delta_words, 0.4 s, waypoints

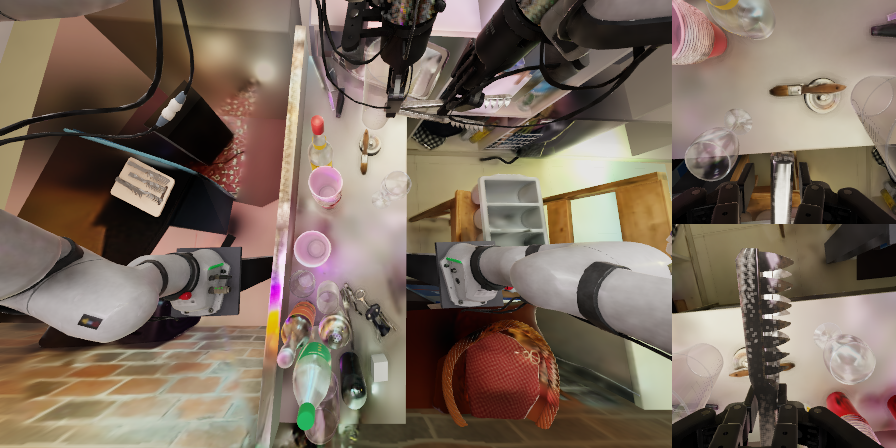R 249 366 314, -10 99 1, -15 0 -99, 21. L 139 385 329, 17 98 -5, 15 2 99, 42. Camera 905, 3 99 14, 100 -3 0

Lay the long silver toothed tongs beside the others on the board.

R up 1 tipaway 0 close 21 L right 11 down 7 away 4 tipaway 1 tipright 1 open 1
